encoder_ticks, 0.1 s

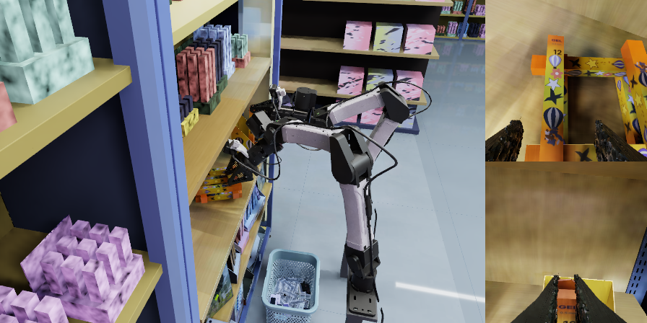R joints 3 71 43 33 0 -3, 422 -211 200, 100 4 8, 4 -100 6, 14. L joints -35 106 94 -46 -41 -48, 436 62 82, 70 30 -65, 41 -91 2, 55. Camera 147 1055 783, 21 -82 -53, -97 -24 0
2077,2857,2536,2425,2045,2009,14,1650,3258,3122,1522,1585,1499,55

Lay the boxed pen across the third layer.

2094,2823,2636,2206,2079,2013,0,1610,3167,3090,1497,1571,1492,56
